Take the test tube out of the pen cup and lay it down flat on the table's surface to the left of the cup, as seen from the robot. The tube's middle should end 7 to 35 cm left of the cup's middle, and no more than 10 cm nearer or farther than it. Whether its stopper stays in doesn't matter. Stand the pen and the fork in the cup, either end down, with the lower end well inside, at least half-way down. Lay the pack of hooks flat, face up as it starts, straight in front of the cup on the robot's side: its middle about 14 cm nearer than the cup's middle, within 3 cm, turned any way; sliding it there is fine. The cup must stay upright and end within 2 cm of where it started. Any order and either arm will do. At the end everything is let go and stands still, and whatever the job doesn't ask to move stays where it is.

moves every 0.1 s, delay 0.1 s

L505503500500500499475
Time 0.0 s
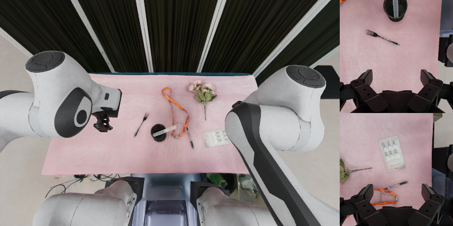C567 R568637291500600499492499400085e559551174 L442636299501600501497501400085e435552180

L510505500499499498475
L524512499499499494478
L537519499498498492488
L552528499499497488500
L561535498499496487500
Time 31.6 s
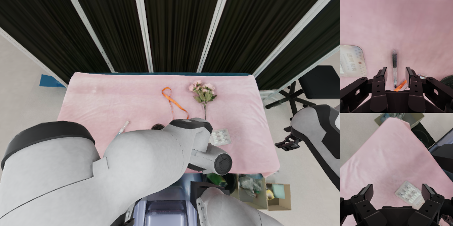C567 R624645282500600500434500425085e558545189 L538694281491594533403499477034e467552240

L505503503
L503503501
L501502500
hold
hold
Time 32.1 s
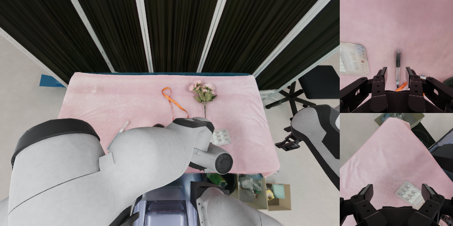C567 R624645282500600500434500425085e558546188 L540696282492594533403500476034e468553242

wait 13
L498505503
L496512505
L495520509500501500500
L494529511
L495531508
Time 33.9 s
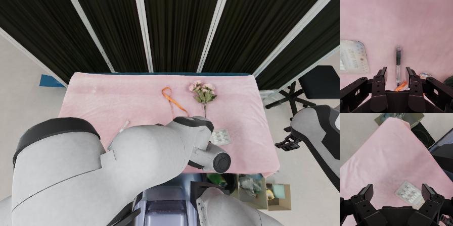C567 R624645282500600500434500425085e558546188 L539697285493593535403501477034e468553243

L498529506
L502524503
L506519502
L507516501
L507515501
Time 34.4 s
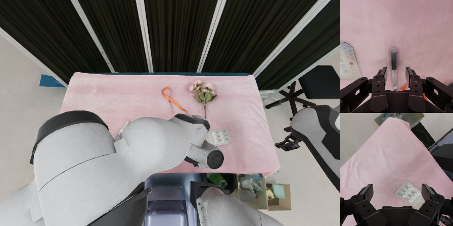C567 R624645282500600500434500425085e558546188 L536704287492594534403500477034e471556247

L506515501
L505516501
L505515501
L505514501
L505512501
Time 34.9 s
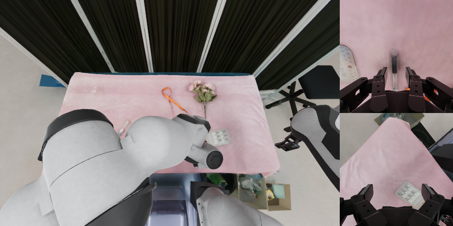C567 R624645282500600500434500425085e558546188 L537706287492594534403500477034e473558249

L505510501
L505509501
L505508501
L505508501
L504507500
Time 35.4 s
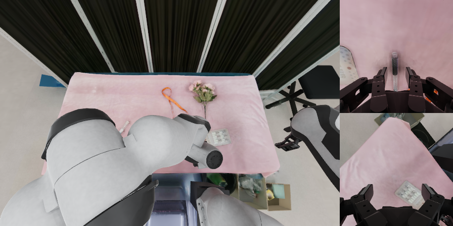C567 R624645282500600500434500425085e558546188 L537707287492594534403500477034e473559249

L503506500
L502504500
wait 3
L501499501
L501498501
L501497501500500500466
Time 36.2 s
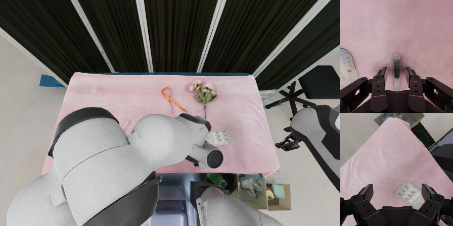C567 R624645282500600500434500425085e558546188 L538709287492594533403500477034e474560250

L501496501500500500466
L500496500500500500469
L499493499500500500479
L498492499499500500488
L498490499499500500491
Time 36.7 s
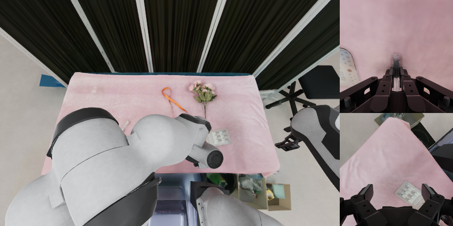C567 R624645282500600500434500425085e558546188 L538708287492594534403500477009e474559250

L497480499499500500491
L496469499498500500491
L493447499496502500491
L487428500494504500491
L476413501491507500491
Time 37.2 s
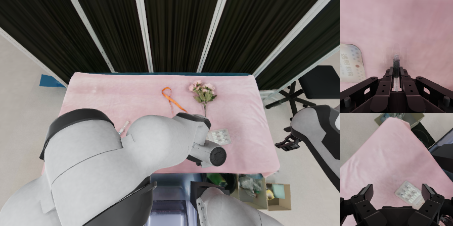C567 R624645282500600500434500425085e558546188 L541703287494595530403501476009e471557247

L470428501493506501491
L462426500492507501491
L464448495495506502491
L460443494490508502491
L464458492492507502491
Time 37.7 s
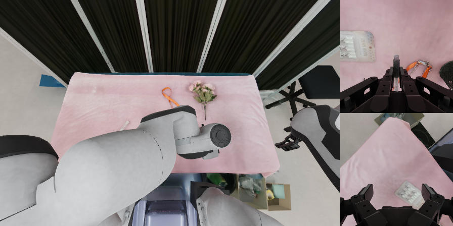C567 R624645282500600500434500425085e558546188 L538678290499598519402503480009e457547233

L459446494488509501491
L448439497483511501491
L437430499477513500491
L427433503472515499491
L423440503467517498491
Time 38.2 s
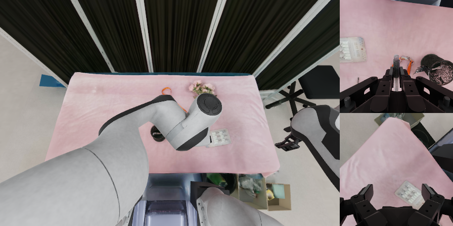C567 R624645282500600500434500425085e558546188 L523659291498600499401498489009e447543220

L419463503462519498491
L419483503458520499491
L429506502456520500491
L440521503455519501491
L461525503463516501491
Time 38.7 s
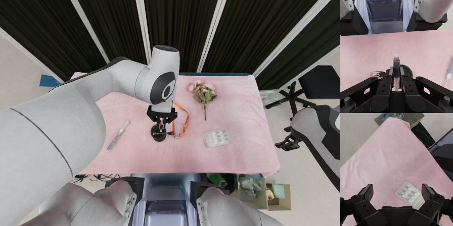C567 R624645282500600500434500425085e558546188 L490648295492590456401496509009e443544225

L476523503470514501491
L491512500481510500491
L499500498488508498491
L502491496493505497491
L501486494495504497491
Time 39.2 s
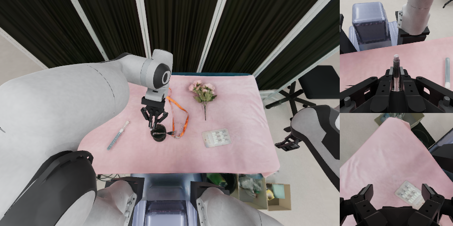C567 R624645282500600500434500425085e558546188 L482658297484574435402496520009e450549246

L500486492496504497491
L500489492496504497491
L500492492497503497491
L500495494499502497491
L500496496
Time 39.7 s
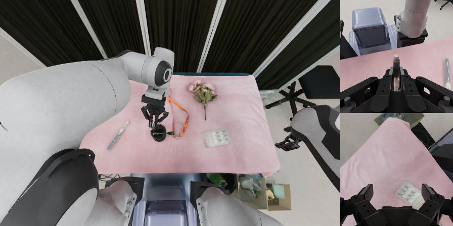C567 R624645282500600500434500425085e558546188 L482656296482572433403498524009e450549246

L499497497
L499499497
L500500497
L500502496
L501502496
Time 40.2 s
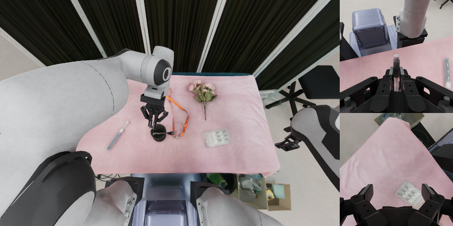C567 R624645282500600500434500425085e558546188 L482654296483572433403500525009e450549245

L501502497
L501502499
L501502501
L501501502
L501501502
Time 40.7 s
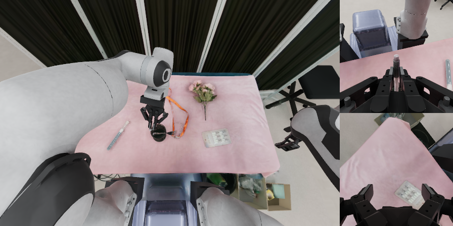C567 R624645282500600500434500425085e558546188 L482654295483572432403500524009e450549245

L501502502
L501502502
hold
hold
hold
hold
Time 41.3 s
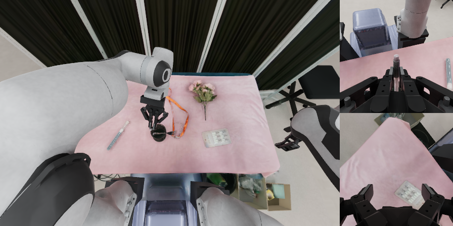C567 R624645282500600500434500425085e558546188 L482655295484572433403500524009e450549245

L500505501
L500511501
L500524502
L500536502
L501548502
L501556502
L501558502497501501491
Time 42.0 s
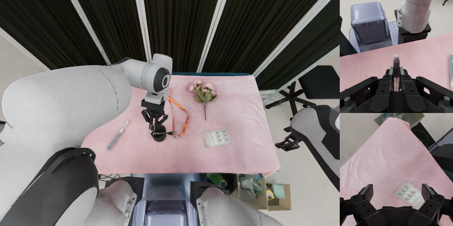C567 R624645282500600500434500425085e558546188 L482664295484574434403500523009e451550248

L501556502497501501491
L501546502
L501537503
L501524503
L501516504
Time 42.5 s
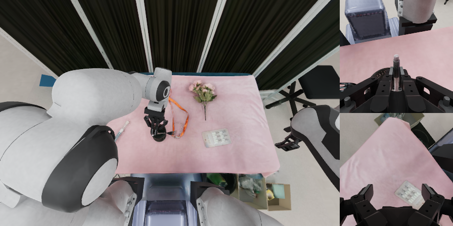C567 R624645282500600500434500425085e558546188 L482681295484572433403499523009e454555256

L501509504
L501506504
L501504504499502500525
L501504504499502500525
L501504504499501500524
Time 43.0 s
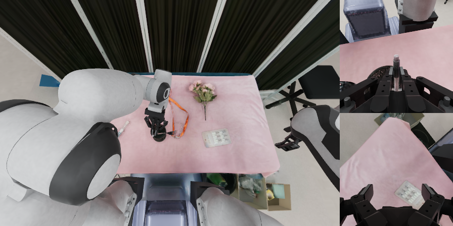C567 R624645282500600500434500425085e558546188 L482683295484572433403500523015e455556258

L501503504499501500515
L501502504500501500506
L500501504
L500500502
hold
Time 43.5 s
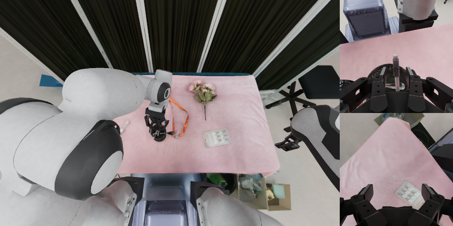C567 R624645282500600500434500425085e558546188 L482685296484572432403500524034e455557259

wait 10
R505500499 L500495502
R511500498500502500500 L500492504
R526500495500505500500 L503481510
R539500493500508500500 L505470515
R557500491500511500500 L512454517501501500500
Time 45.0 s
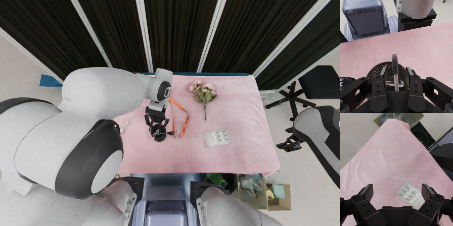C567 R627645280500600500432500427085e558545189 L482683298483572433403500524034e455556259

R570501491499512500500 L517442518503502499500
R579502491499513499500 L528434513507505499540
R583503492499513499500 L538431508511507498540
R576505495499512499500 L552439501514508497540
R569505498499510499500 L562449496515509497539
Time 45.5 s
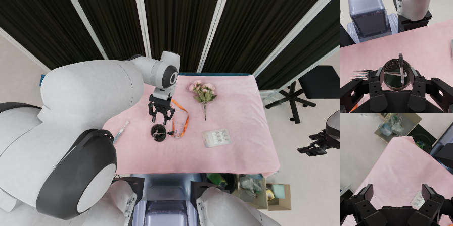C567 R649644274499600501419500441085e564544198 L491665305483578440405502530050e455554254

R553505501499507499500 L570470493515510496530
R541504503499505499500 L575488494516510496521
R527503505 L578510497516509495512
R517502505 L579523499515508495500
R511501504 L579535501513508495500
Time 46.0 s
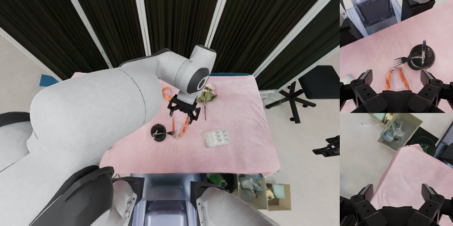C567 R664645273499600500414499449085e572543208 L518656304481589460410501544085e458551247

R508501503 L578542503511507495500
R507501503 L578548504510506494500
R506501503 L578550504510506494500
R506501502 L579550504510506494500
R505501502 L579549504510506494500
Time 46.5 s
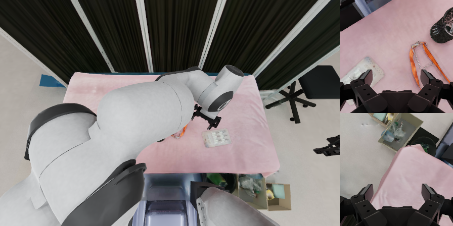C567 R666645274499600500414499449085e572543209 L545671304485596476416500554085e469558253

R504501501 L581548503510505493500
R502501501 L582547503510505493500
L583545504510505492500
L584543504510506492500
L577537504509505492500
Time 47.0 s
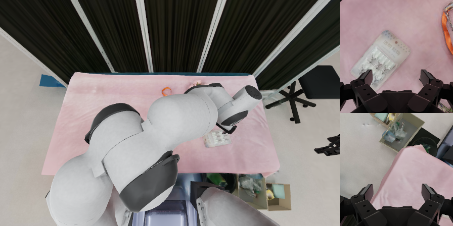C567 R667645274500600500414500449085e573543210 L573688305492599490422500563085e484572259

L570532505509504493500
L555523506507503494500
L542516507506501495500
L528508506504500497500
L517503506503499498500
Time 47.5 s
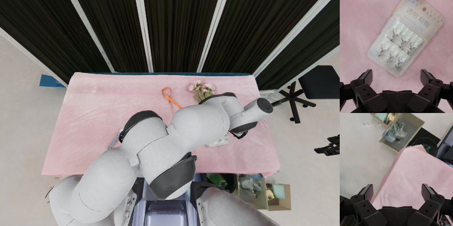C567 R667645274500600500414500449085e573543210 L592699305499600498428501569085e494585261

L511500504503498499500
L508500503502498499500
L506500501
L506501500
L505501499
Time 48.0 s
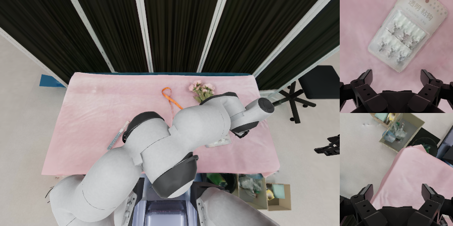C567 R667645274500600500414500449085e573543210 L595699306500600499427501569085e495587261

L504501499
L502501499
hold
hold
hold
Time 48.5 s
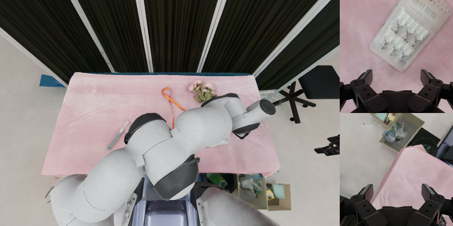C567 R667645274500600500414500449085e573543210 L596699306500600501427500568085e496588260

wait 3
L501506501
L502513503500501500500
L502525504
L503535505499502501500
L502534504
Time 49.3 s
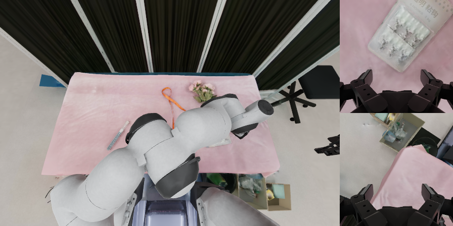C567 R667645274500600500414500449085e573543210 L596703307500600500426500568085e497590261

L502530503
L502520502
L501513501501503501500
L500506501501503501500
L500503501501503501500
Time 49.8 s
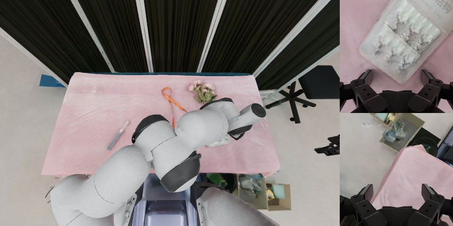C567 R667645274500600500414500449085e573543210 L596712306500600498426501567085e499596262

L500501502501503500500
L500501502501503500500
L500501502501503500500
L500501502501503500500
L500501502501503501500
L500501502
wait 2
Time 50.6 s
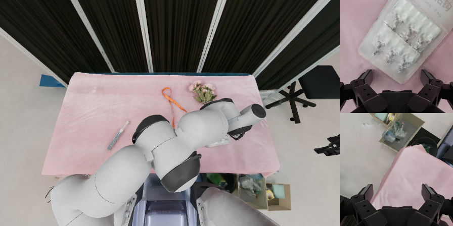C567 R667645274500600500414500449085e573543210 L596713307500600499427500568085e499596262

hold
hold
hold
hold
L497501498
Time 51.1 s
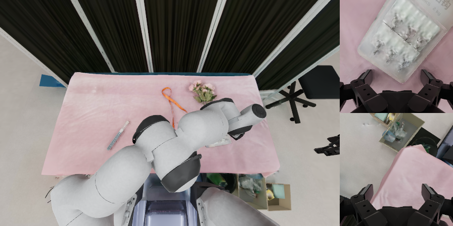C567 R667645274500600500414500449085e573543210 L596713307499600500428500569085e499596262

L496501497
L491501492
L486500487500501500500
L479499479
L472497472500503500500
L465496466499503501500
L459495461498504501500
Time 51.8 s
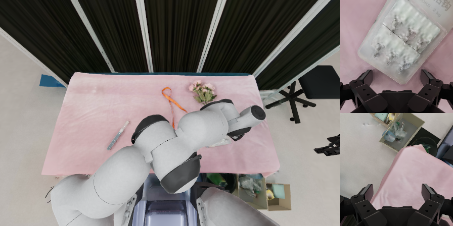C567 R667645274500600500414500449085e573543210 L596713306500600501429500570085e499595262

L456496460498504501500
L454497459498503501500
L453499459498504501500
L453497459498504501500
L452498458498504501500
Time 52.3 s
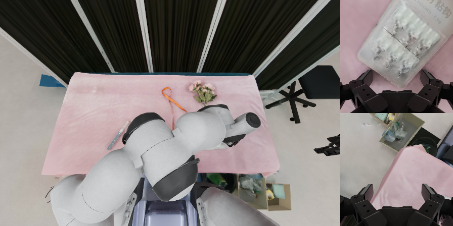C567 R667645274500600500414500449085e573543210 L587713297500600501433499574085e495586259

L450500458498504502500
L450498458498504502500
L449496458498504501500
L448498459497503501500
L447499460497504501500
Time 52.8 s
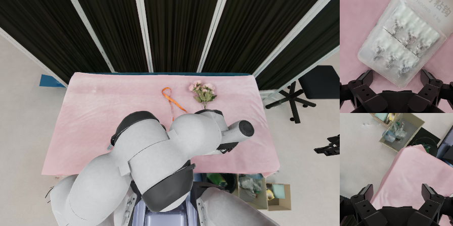C567 R667645274500600500414500449085e573543210 L578713289500600502437499578085e491578257

L447501462498504501500
L446499463498504501500
L444500464498504501500
L442498464498504502500
L441500465498504502500
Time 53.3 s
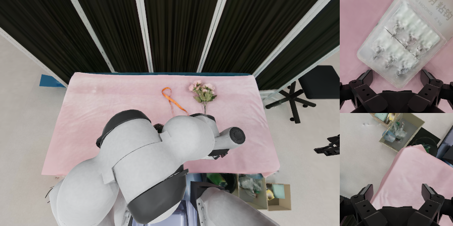C567 R667645274500600500414500449085e573543210 L568713281501600502441499581085e487571254

L441502466498504502500
L441503468498504502500
L440504470497503502500
L438505471497502503500
L436507472496502504500
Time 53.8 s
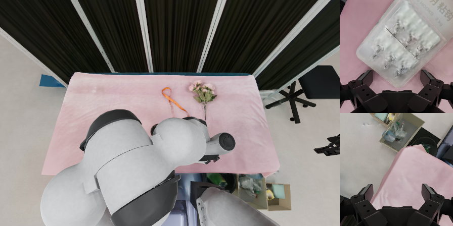C567 R667645274500600500414500449085e573543210 L557713276501600502444499583085e483566252

L434505472494502507500
L432501473493502510500e475481495
L429504470492502510500e475481496
L429506470492501510500
L432506473492501512500
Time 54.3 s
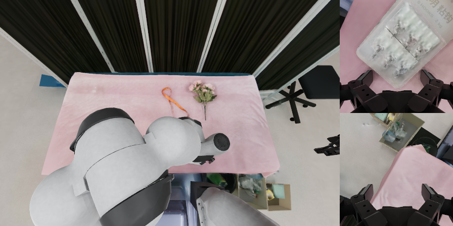C567 R667645274500600500414500449085e573543210 L550713274498600500446499584085e480564252

L431502472490500515500e479485496
L432502472490500514500
L432504474490499514500
L432505474490499514500e483488498
L433507474491499513500
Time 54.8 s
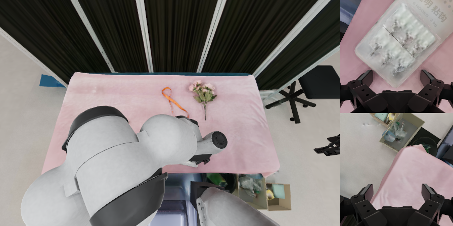C567 R667645274500600500414500449085e573543210 L542713272490599495447499585085e477562252

L436503478493499510500
L425505474492499511500e479485495
L426508474492499510500
L429504477494499508500
L430506474494499508500e480485493
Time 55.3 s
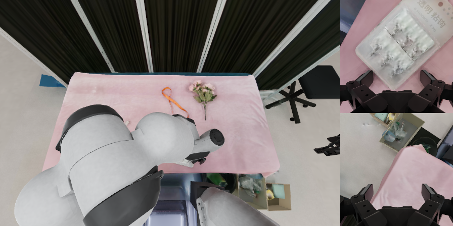C567 R667645274500600500414500449085e573543210 L537713272486599492447499585085e475561253

L430506474494499508500
L432507476495499507500
L430507476495499506500e480486493
L430509475495499506500
L432508478496499505500
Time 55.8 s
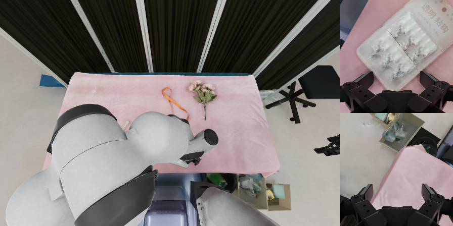C567 R667645274500600500414500449085e573543210 L529714271483598490447499585085e473560252

L441502482497500503500
L445496485e477483487
L440498484
L446496486
L456497488
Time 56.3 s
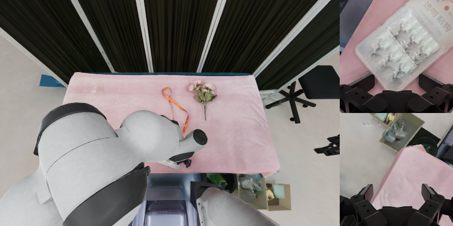C567 R667645274500600500414500449085e573543210 L515716269479597487447500585085e469558252

L464495490
L467494490
L468496491
L468496491
L468497491
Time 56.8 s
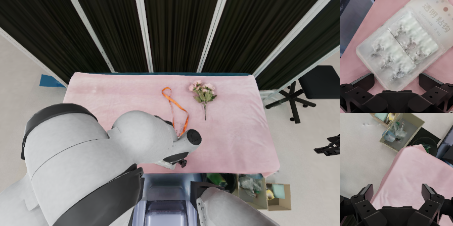C567 R667645274500600500414500449085e573543210 L509715268479597487447500585085e467556251

L469496491
L472497491
L474496491
L476497491
L476499491
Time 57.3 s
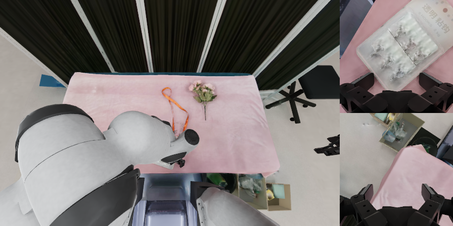C567 R667645274500600500414500449085e573543210 L507715269479597487447500585085e466555251

L500500500
hold
hold
hold
hold
L499501499
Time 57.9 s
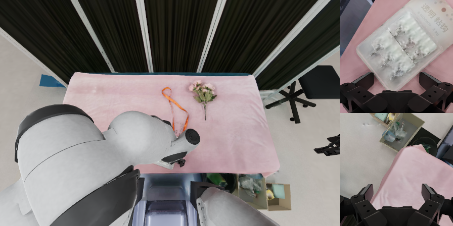C567 R667645274500600500414500449085e573543210 L508714269479597487448500585085e466555250

L499501499
L499501498
L499501498
L499501498
L499501498
L499501498
L501497500
L503493501
L507480500
L511468499
L519460482
L521456466
L523463446
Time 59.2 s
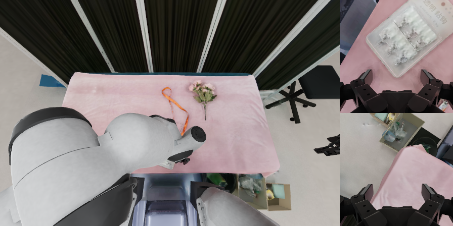C567 R667645274500600500414500449085e573543210 L515708269480597486447501585085e465554247

L524472433
L517482440
L509489451501498502500
L498493472501497502500
L491495488501496502500
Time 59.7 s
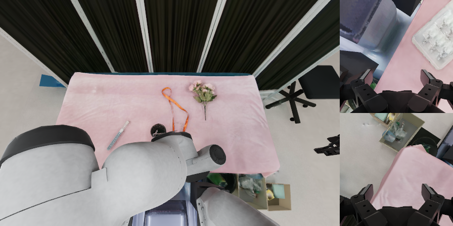C567 R667645274500600500414500449085e573543210 L527701250480597487450502587085e466551238

L487495496501496502500
L486495497501496502500
L486495498501496502500
L486495498501496502500
L487496498501497502500
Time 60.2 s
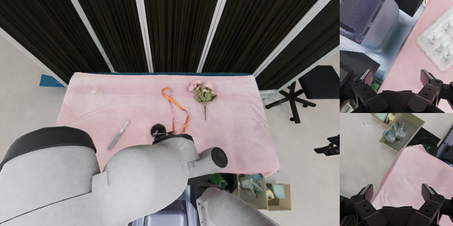C567 R667645274500600500414500449085e573543210 L528701248480597486449502586085e466550237

L489497498
L492498498
L495499498
L498500499
hold
